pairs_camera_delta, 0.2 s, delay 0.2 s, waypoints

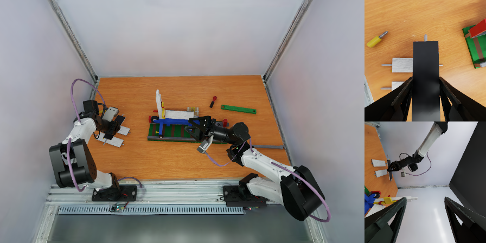R 30 15 745, -96 -28 -5, 17 -43 -89, 72. L -355 28 985, 16 10 98, 94 28 -18, 46. Camera 944, 0 -52 -85

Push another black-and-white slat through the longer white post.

R: position x=-9 y=+0 z=+0 rotation rx=+0.4 ry=+0.0 rz=+0.9 grip=-1 | L: position x=+11 y=-35 z=-22 rotation rx=+1.7 ry=+2.9 rz=-1.7 grip=-11
